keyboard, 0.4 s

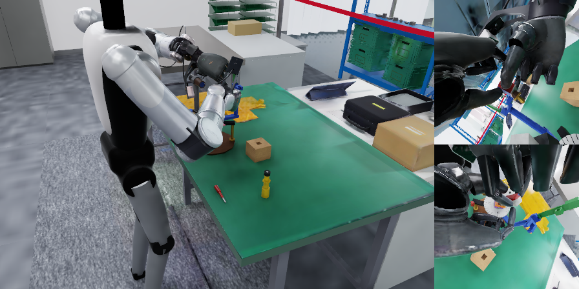R 23 502 1286, -49 16 86, 81 45 38, 32, tips 71 132 67, 41 136 144, 26 99 68, 2 107 72, -20 113 68. L 25 488 1292, 64 71 29, -44 3 90, 17, tips 47 -127 82, 7 -125 144, -8 -97 68, -29 -99 69, -49 -97 67. Camera 768, 0 51 86, 100 0 0

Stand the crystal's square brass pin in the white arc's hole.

R> a2 f1 w2 x2 L> x17
